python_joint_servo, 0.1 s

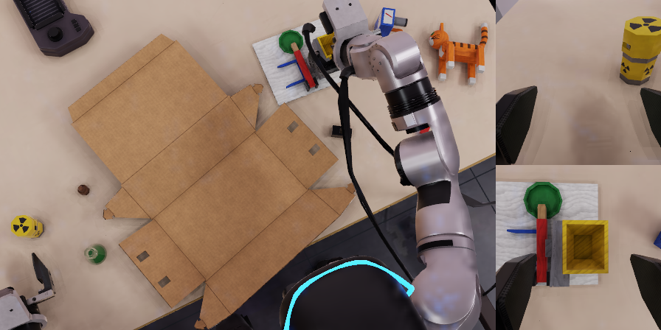R joints -77 -40 16 48 55 77 -14, 416 -222 77, 50 -3 -87, -5 -100 0, 74. L joints -12 43 29 41 -21 -9 -39, 301 406 34, 96 3 -28, 0 -99 -13, 82. Camera 123 67 918, 20 -9 -98, -41 -91 0
right.servo_j([-1.352, -0.705, 0.273, 0.841, 0.954, 1.350, -0.252])
right.gripper.move(0.074)
left.servo_j([-0.216, 0.742, 0.513, 0.718, -0.363, -0.152, -0.672])
left.gripper.move(0.082)

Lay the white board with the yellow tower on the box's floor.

right.servo_j([-1.365, -0.683, 0.325, 0.905, 0.916, 1.294, -0.180])
right.gripper.move(0.075)
